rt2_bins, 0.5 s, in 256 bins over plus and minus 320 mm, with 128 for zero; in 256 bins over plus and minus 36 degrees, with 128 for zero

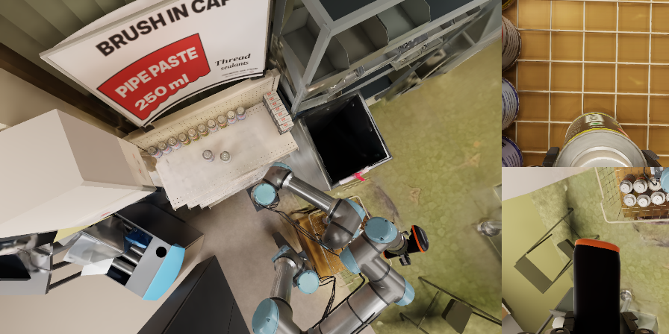R 363 -174 519, 45 -59 -67, 35 81 -48, 40. L 390 -233 -311, -8 -7 -99, -99 11 7, 66. Camera -73 251 1365, 6 14 -99, 90 -44 -1

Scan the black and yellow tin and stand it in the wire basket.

0 128 128 128 128 128 128 254 128 128 126 128 128 128 179
